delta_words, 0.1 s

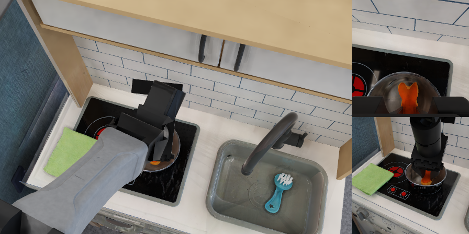R -43 724 255, 5 89 45, 99 1 -12, 19. Camera 823, 0 91 42, 100 0 0

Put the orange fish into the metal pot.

R left 6 down 15 tipnear 1 tipleft 1 close 6
